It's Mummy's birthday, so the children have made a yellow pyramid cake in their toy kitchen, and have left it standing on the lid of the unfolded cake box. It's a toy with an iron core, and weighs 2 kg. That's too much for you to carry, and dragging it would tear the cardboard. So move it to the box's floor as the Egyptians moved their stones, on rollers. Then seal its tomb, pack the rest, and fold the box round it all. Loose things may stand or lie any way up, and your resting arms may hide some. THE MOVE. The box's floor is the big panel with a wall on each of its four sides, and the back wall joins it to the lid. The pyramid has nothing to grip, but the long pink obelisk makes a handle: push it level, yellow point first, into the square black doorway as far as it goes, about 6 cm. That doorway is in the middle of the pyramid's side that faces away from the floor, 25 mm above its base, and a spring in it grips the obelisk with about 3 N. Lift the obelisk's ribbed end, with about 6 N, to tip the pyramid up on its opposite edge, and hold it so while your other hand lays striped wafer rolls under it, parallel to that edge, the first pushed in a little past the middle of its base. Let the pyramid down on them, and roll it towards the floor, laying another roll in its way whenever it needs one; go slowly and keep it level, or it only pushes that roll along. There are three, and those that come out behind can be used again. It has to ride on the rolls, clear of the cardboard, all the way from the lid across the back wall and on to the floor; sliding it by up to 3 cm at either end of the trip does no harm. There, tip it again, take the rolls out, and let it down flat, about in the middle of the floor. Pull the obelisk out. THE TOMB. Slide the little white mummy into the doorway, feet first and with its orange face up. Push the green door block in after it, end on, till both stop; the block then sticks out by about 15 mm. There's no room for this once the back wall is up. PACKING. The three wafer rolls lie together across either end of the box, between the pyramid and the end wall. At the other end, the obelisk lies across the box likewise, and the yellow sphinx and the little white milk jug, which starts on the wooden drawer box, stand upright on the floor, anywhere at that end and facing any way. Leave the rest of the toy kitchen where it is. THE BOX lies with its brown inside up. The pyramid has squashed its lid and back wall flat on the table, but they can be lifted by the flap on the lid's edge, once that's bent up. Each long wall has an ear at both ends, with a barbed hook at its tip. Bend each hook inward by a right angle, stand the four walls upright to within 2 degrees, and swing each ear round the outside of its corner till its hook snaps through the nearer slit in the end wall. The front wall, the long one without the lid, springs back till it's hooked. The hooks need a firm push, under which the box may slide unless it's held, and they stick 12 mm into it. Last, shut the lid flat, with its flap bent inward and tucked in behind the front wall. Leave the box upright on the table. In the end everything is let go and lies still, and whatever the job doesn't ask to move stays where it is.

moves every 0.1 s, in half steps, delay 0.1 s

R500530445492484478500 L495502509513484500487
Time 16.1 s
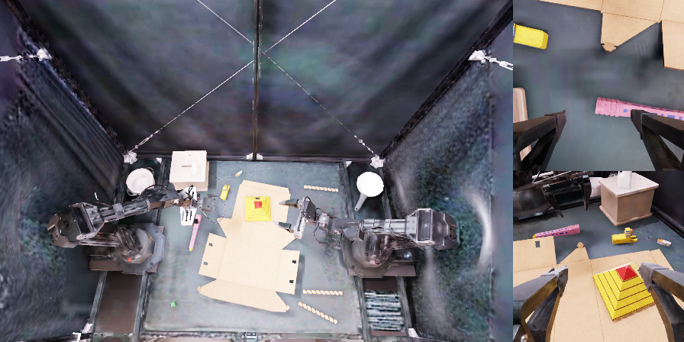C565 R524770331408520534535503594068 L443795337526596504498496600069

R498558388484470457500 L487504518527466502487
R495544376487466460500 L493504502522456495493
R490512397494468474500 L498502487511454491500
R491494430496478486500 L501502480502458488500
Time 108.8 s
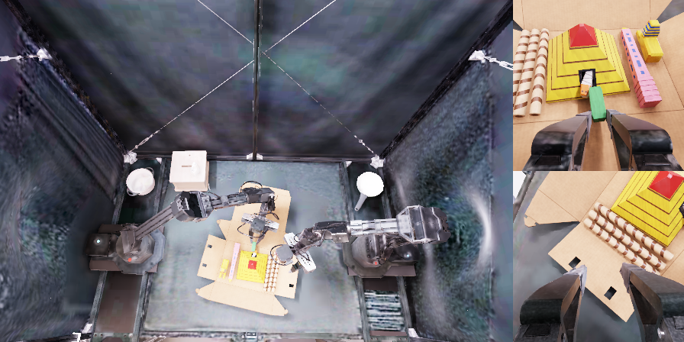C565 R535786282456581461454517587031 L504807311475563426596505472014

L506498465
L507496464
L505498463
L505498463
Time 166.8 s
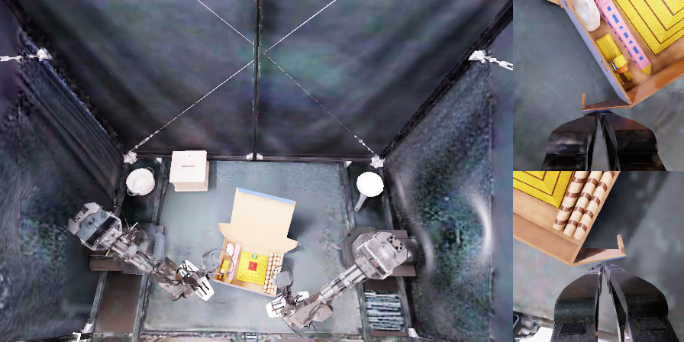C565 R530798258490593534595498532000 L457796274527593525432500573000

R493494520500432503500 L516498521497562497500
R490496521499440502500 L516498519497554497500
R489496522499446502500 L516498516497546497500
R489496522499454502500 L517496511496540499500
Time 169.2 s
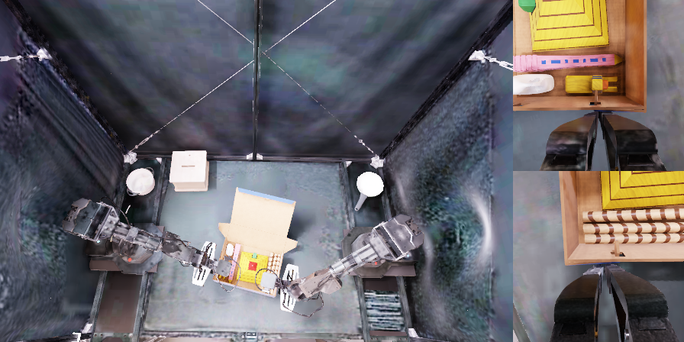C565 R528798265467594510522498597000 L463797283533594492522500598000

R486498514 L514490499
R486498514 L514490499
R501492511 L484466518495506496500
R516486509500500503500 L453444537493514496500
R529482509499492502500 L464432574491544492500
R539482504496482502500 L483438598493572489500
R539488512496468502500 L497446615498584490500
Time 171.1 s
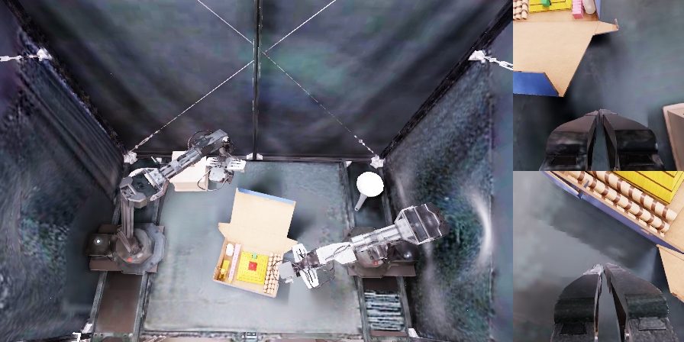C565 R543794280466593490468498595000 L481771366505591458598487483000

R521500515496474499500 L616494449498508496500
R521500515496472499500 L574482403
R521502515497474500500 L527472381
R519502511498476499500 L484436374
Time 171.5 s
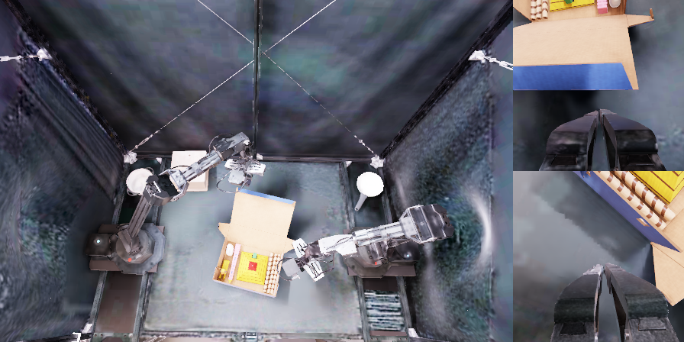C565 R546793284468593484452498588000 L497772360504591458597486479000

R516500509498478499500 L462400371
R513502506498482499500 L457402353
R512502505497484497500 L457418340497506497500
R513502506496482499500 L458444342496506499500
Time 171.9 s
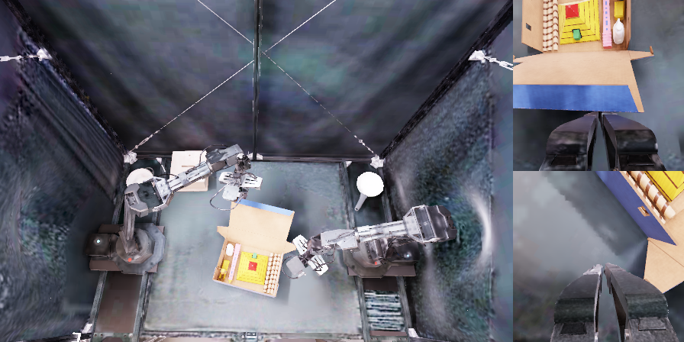C565 R549793287470593481440497580000 L492760341506591459597485480000

R516502509496480499500 L457462343496506499500
R520502514496474499500 L462478366496506499500
R524502518497468497500 L466488385497506500500
R526500522497464497500 L473496414
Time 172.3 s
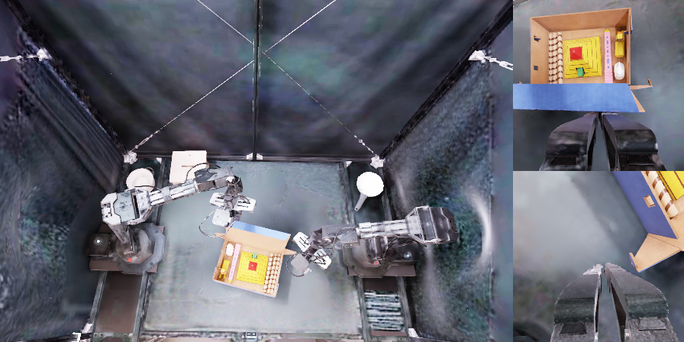C565 R552793291473593476429497570000 L487755320506591459597484479000

R527500520497462497500 L476500430
R526502519497466497500 L476506432
R523502517497470497500 L476510430496504502500
R519502511497474497500 L474514423496504502500
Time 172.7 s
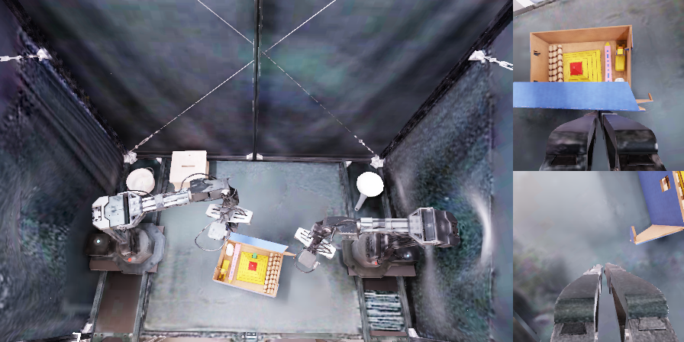C565 R556793297479594472415496552000 L485755311507591460597484480000

R516502509496476499500 L473518420495504503500
R510502503496482499500 L474522426495504503500
R507500501496486499500 L476524430495504503500
R502502494497492497500 L475528434496506502500
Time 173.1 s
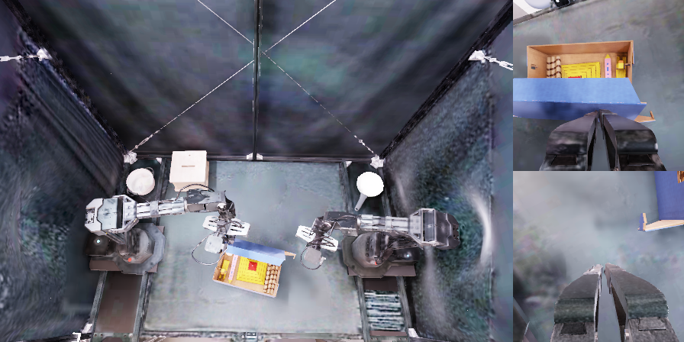C565 R559793300483594470408496540000 L483759302507591460597484480000

R499502492 L475528437496504502500
R498502490 L476534435495504503500
R495502490 L476542435495504503500
R495502490 L476548435495504503500
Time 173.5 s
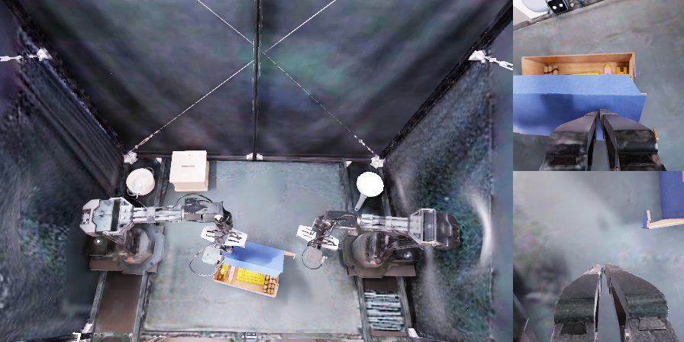C565 R560793301484594469408497538000 L481764294508591460596483480000

R495502490 L475552437495504503500
R496500492 L475542450496504505500
R495498493 L476534464496504507500
R495498496 L478520473496504507500
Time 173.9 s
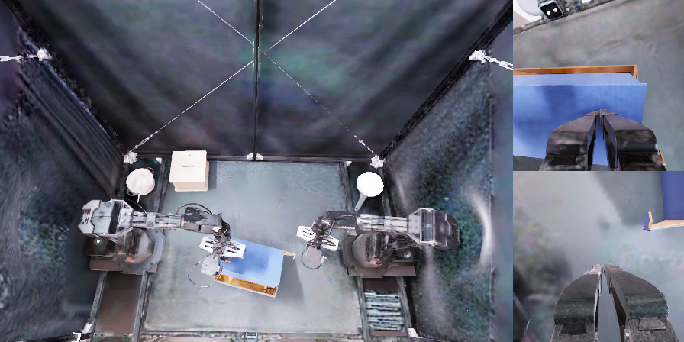C565 R560793300485594468408498539000 L480771288508591460596482479000

R497498497 L480512478495502506500
L480510478495502506500
L481510479496504507500
L480510480498504506500
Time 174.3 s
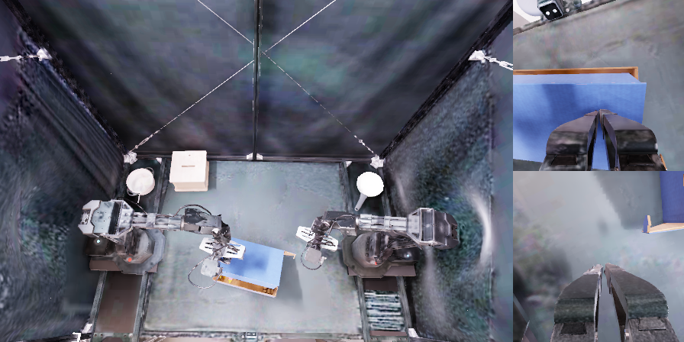C565 R560793299485593468408498538000 L480772287508591459596482480000

L480508480498504506500
L484506484496504505500
L491502489
L494500495
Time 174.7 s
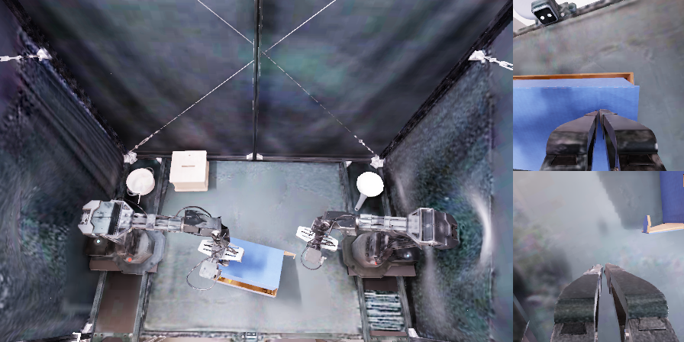C565 R560793299485593468408498538000 L478773285505591458596484479000

hold
hold
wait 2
R481496504500494500500 L481480526503498503500
R461492512500490500500 L460460547503496505500
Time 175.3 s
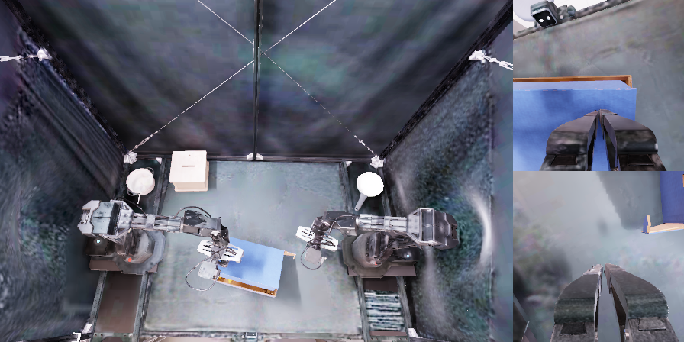C565 R559793300485593468407498538000 L477773285504590457596485478000

R464492512500490500500 L467490582505490507500
R472494508500494500500 L485528608506486508500
R477496509500496500500 L495542598506486508500
R475496511500494500500 L497540578505490507500
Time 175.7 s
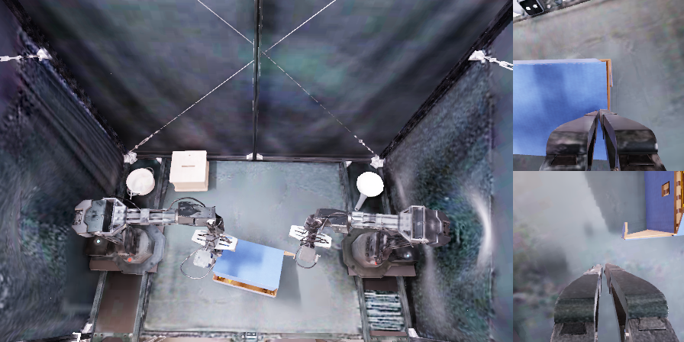C565 R553791301486593467405498532000 L471772296502591459597489480000

R475494511500494500500 L496538570504492508500
R479494509 L494542576505490510500
R478496510501496498500 L494540579505490510500
R474496512501494498500 L492538574506490508500
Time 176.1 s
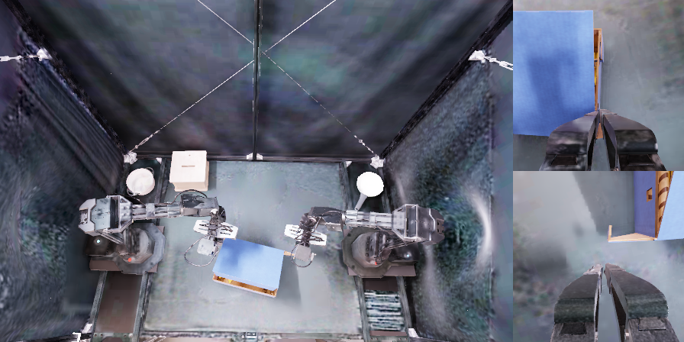C565 R549790302488593466404498529000 L470778306499592461598494483000

R475502511 L490546586505490510500
R478508508500496500500 L488554597507488511500
R487524502 L490564589505488510500
R493536499 L492568569505490507500
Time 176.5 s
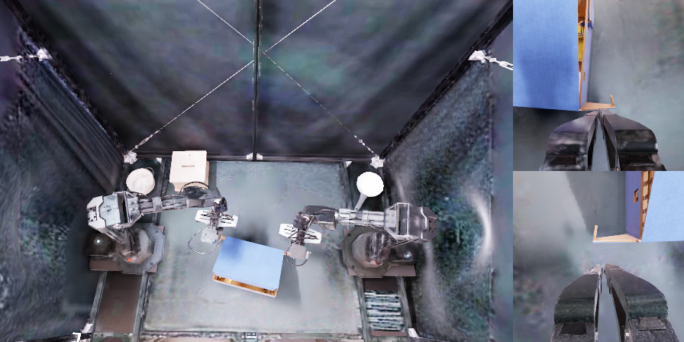C565 R545791303489593466403498525000 L468785318496593463599500488000

R497532497 L496556533502496504500
R507526495 L498542509
R512516495 L499524504
R512510495 L499514504
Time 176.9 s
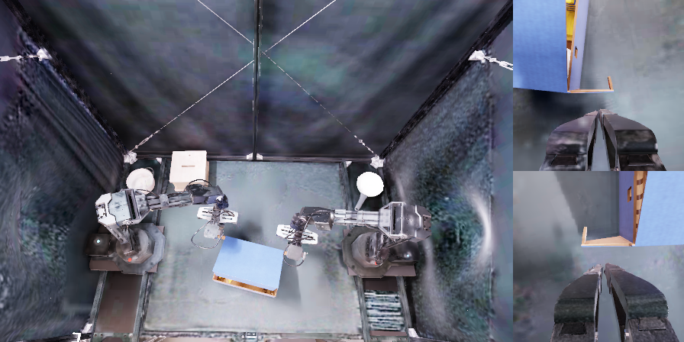C565 R542795303488593466403497525000 L468793323495593464599502490000

R505508473498512499500 L497506485500486500500
R500508453498526499500 L496506465498474499500
R499504455500548500500 L499502470500454497500
R502500470502562501500 L499500483501438498500
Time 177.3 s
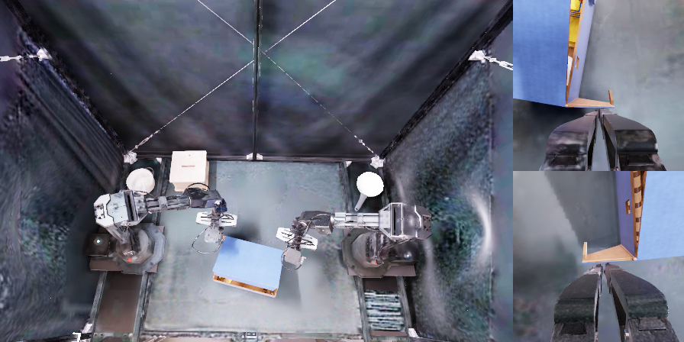C565 R542796299485593467407498536000 L467795318498593463600502500000

R503500481502566501500 L501500493501432498500
R503500481503564503500 L502498491501434498500
R500502482503562503500 L505500488503438497500
R497502482503560503500 L505500488503440497500
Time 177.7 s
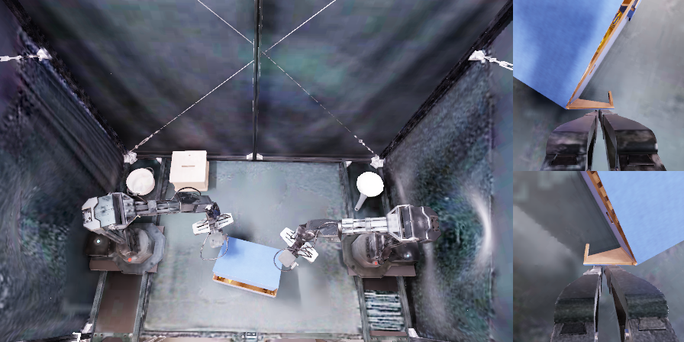C565 R541796295473594477430497571000 L465795315512593465592503539000

R496502483503558503500 L508500491503442497500
R492502485503558503500 L508500491501444498500
R492500488503550503500 L508500494501452498500
R492498491502542504500 L508500496504460498500
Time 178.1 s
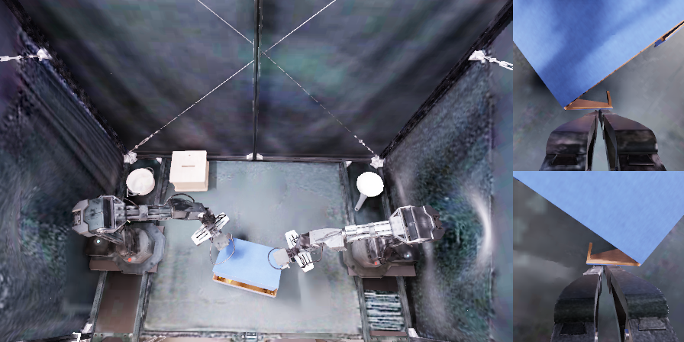C565 R539797292467594490463497593000 L465795311523593472572502569000

R492500494503538503500 L510500501504462498500
R490500494503538503500 L510502501504464498500
R485500496503536503500 L513500500504464498500
R480494496502538504500 L514500502505464497500
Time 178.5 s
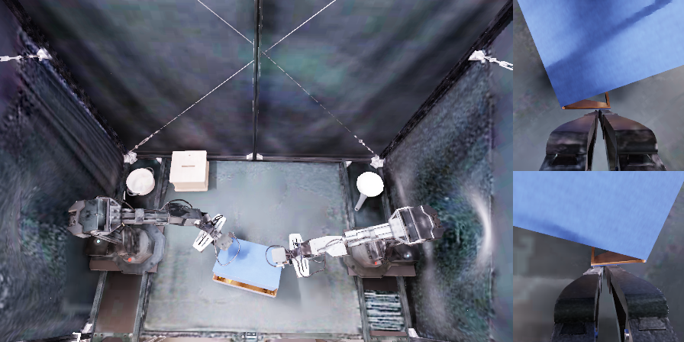C565 R538797290465594499489497599000 L466795308529594480553502585000

R479496498502536504500 L518498500505466497500
R476496498502534504500 L520498501504468495500
R474496499502528504500 L521498500504472495500
R476494501502524504500 L521498502504476495500
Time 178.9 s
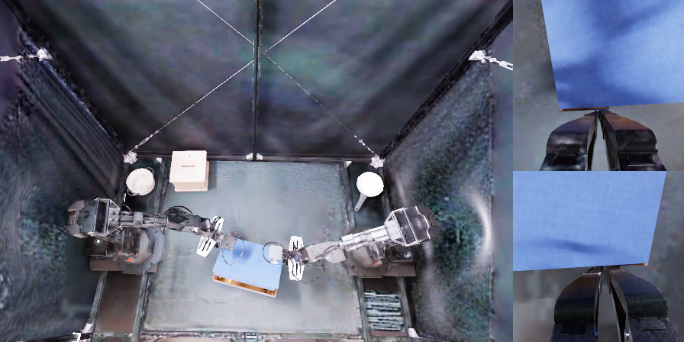C565 R535797289466594507513497599000 L467795306532594487534501594000

R479494500499518504500 L520496501503482497500
R483494499497514503500 L519496503500486497500
R483492499499508504500 L519498506500492497500
R484492500500504506500 L519496508
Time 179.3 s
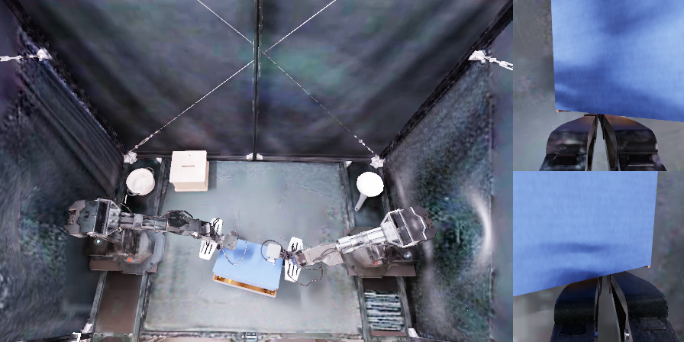C565 R533798288468594510524498597000 L468795304533594490524502597000

R486492501 L518494510
R486492501500500506500 L518494510
R486492501 L518494510
R486492501 L518494510
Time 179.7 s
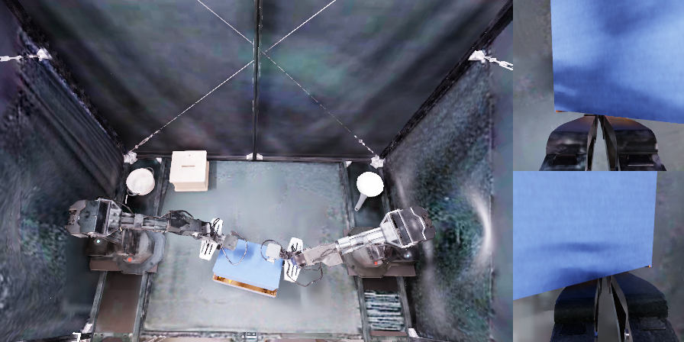C565 R533798288468594510525498597000 L468796304533594490523502597000

R487494502 L516494509
R487492502500498506500 L515494507
R487492502500498506500 L515492507
R487492502 L515492507
R487492502 L515492507
R487494502 L515492507
R487492502 L515492507
R487494502 L515492507
R487492502 L515492507
R487492502 L512492508
R487494502 L512492508
R507480495502498507500 L477466509504500498500
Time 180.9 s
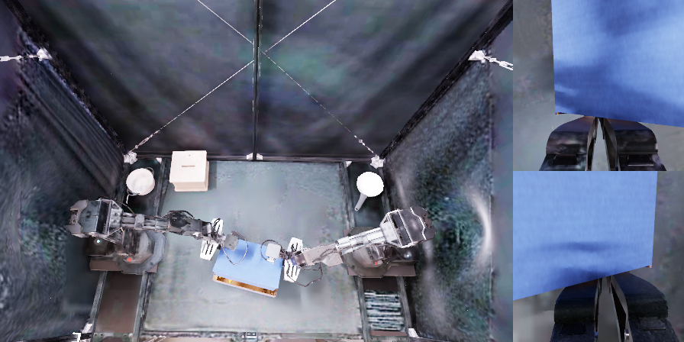C565 R533798288468594510525498597000 L468796304533594490523502597000

R529470488504498508500 L441440511504500501500
R543450474507496514500 L447398482505502510500
R552444463508496515500 L461378454507502516500
R550440456509494518500 L505376426506504515500
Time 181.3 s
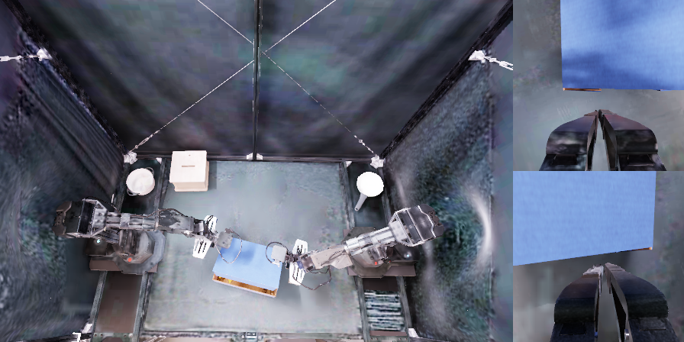C565 R537791285462592512525498597000 L463783303531595492522501598000

R547438456509496521500 L536386418505504510500
R541448464509498518500 L574432421
R536456470506500515500 L599470424502500501500
R530468481504502511500 L589506442
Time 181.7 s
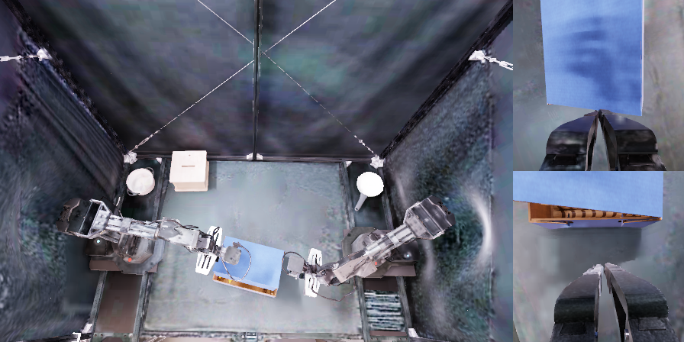C565 R543780276452587513524498597000 L472766288527596493523500597000

R524476487504502508500 L566526462
R518488494503502505500 L535534483501498498500
R513494500 L512536495
R509498505 L498542493
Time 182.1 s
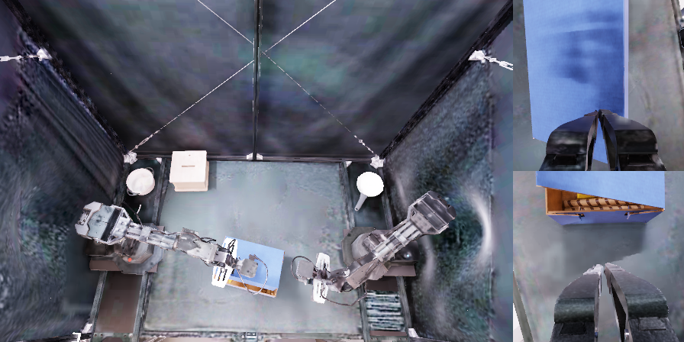C565 R546776272448584514525499597000 L482769280528596493523501597000

R506502508 L488558490
R505504507 L488552490
R505504507 L487548494
R505504507 L487542500
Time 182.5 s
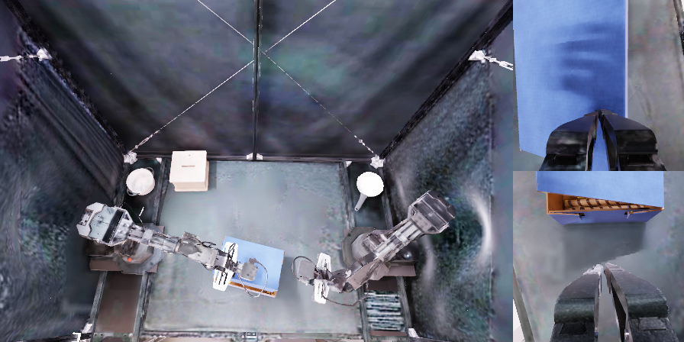C565 R547776272448584514525499597000 L483776278530595493522501598000

R505504507 L486540501
R505504507 L486540504503500505500
R502504504 L487540502503500505500
L488540505503500505500
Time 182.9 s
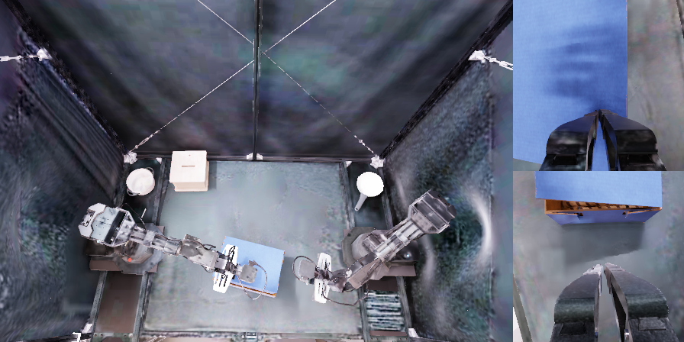C565 R547776273447584515525499597000 L483780277530595492522501598000

L488540505503500505500
L486540504
L485538503
L484536500
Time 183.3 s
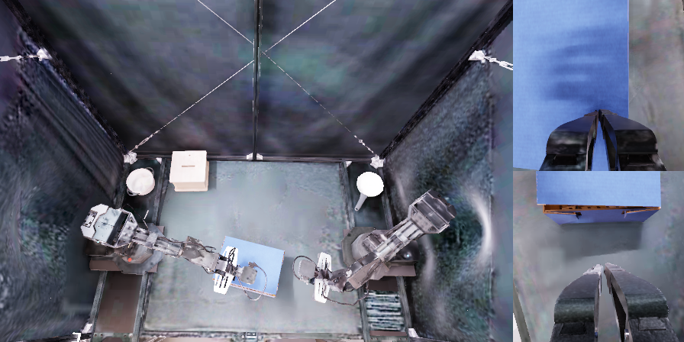C565 R547776273447584515525498597000 L483784276530595492522501598000

L484538494503502505500
L482534493503502505500
L481530494502502507500
L481524497502500507500
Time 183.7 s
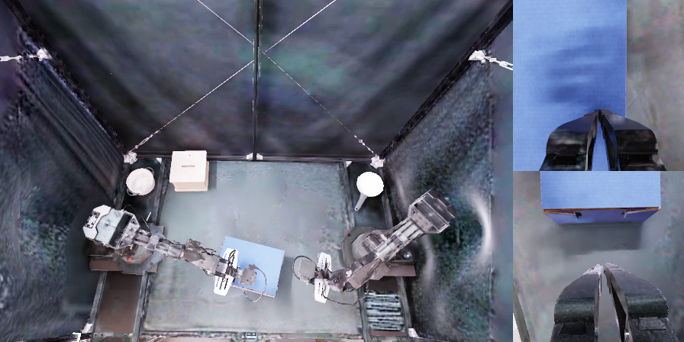C565 R547776273447584515525498597000 L482788275530595493522500598000

L482518500
L483516499
L483516501
L483516501
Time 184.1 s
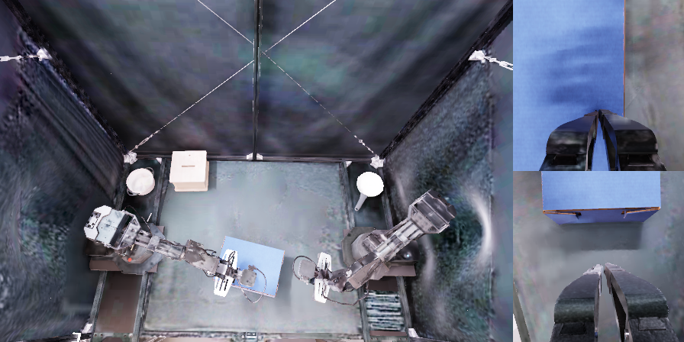C565 R547776273447584515525498597000 L482789275529595493522501598000

L485514503
L487512502
L490510505
L492508504
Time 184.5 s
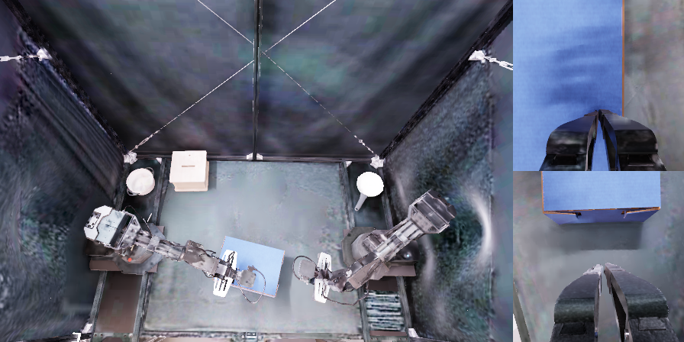C565 R547776273447584515525498597000 L481789275529596493522500598000

L490508502
L489510504
L489510504
L490508502
L492508504
L490508502
L490508502
L490508502
R500500500500500500540 L477472515500500500540
R500498500500500500540 L464434524498500496540
R500500500500500500540 L427428559494498482540
R500500500500500500539 L398440587490498468539
R500498500500500500525 L388456599490494465526
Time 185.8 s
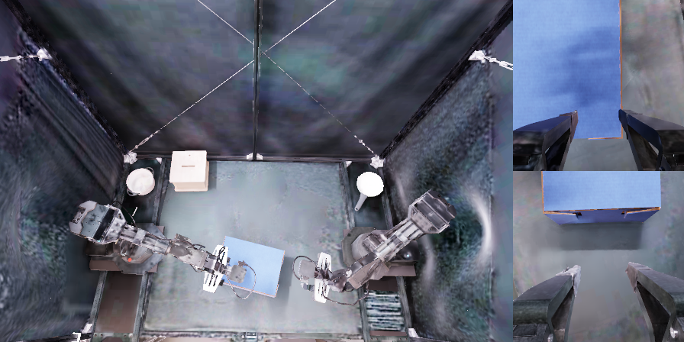C565 R547776273447584515525498597050 L472782279533594491523501597051

R501500498500500500511 L389466594490494468512
L407476576492494475500
L423482560493494481500
L452492538498498487500
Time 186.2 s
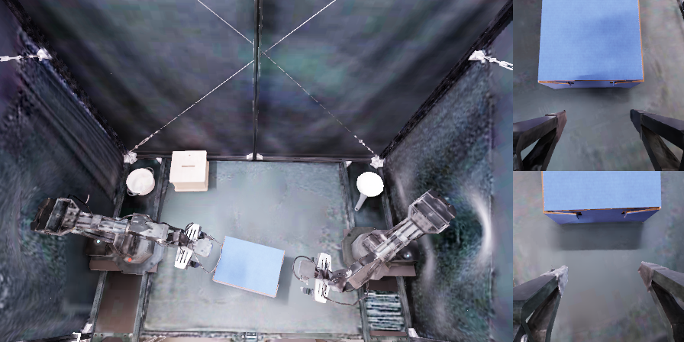C565 R547776273447584515525498597068 L454776294550586486522503597068

L472498526502502494500
L488502514
L495504509
L499504507
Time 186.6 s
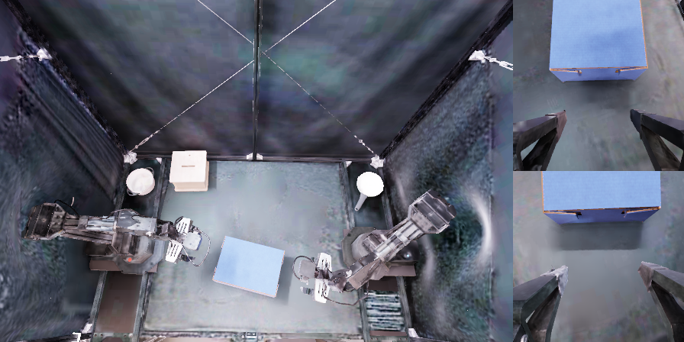C565 R547776273447584515525498597068 L449774298554583486523501597068

L498504506
L500504506
L500504503
hold
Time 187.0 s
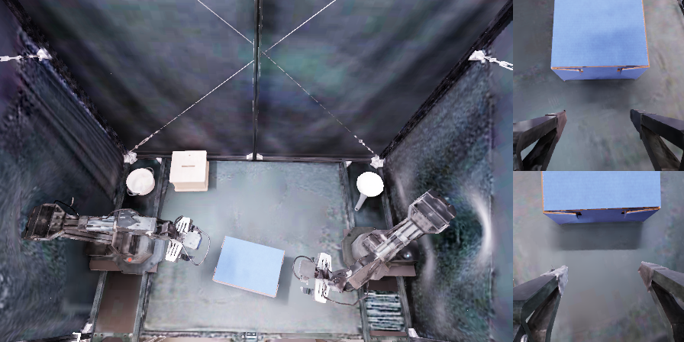C565 R547776273447584515525498597068 L449775299553583486523501597068

hold
hold
hold
hold
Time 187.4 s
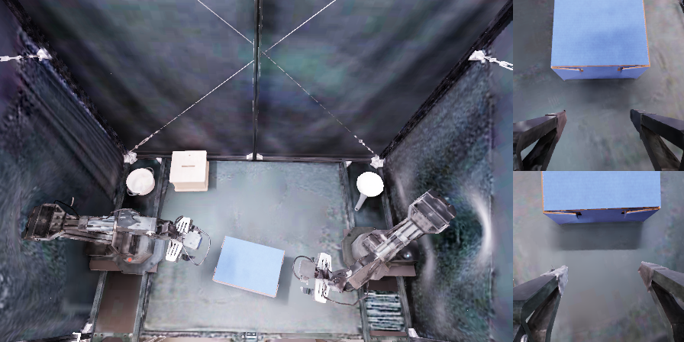C565 R547776273447584515525498597068 L448775299553584486523501597068

hold
hold
hold
hold
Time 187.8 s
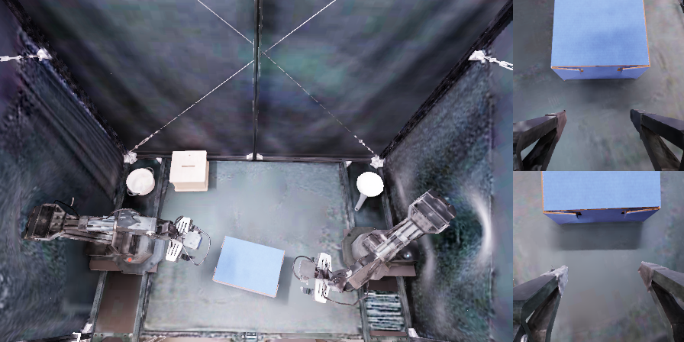C565 R547776273447584515525498597068 L449775299553584486523501597068

hold
hold
hold
hold
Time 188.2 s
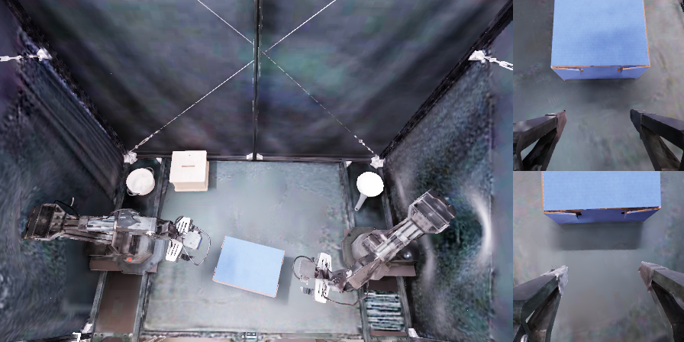C565 R547776273447584515525498597068 L449775299553584486523501597068

done
